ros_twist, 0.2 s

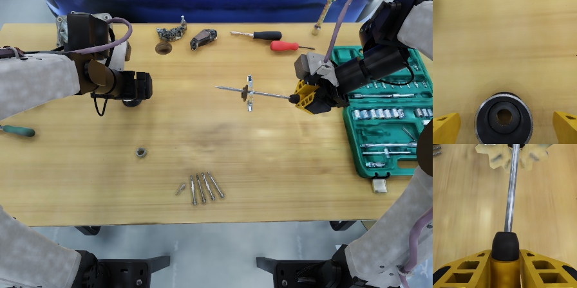R 369 -196 98, -1 66 -75, 100 3 1, 22. L 436 219 48, 51 -2 -86, -1 -100 2, 81. Camera 64 -3 550, 40 -1 -92, 0 -100 1

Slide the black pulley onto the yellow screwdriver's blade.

right_twist: {linear: {x: 0.000, y: 0.000, z: 0.000}, angular: {x: 0.00, y: 0.00, z: 0.00}}
right_gripper: {position: 0.000}
left_twist: {linear: {x: -0.001, y: -0.003, z: -0.076}, angular: {x: 0.00, y: -0.02, z: 0.00}}
left_gripper: {position: 0.082}
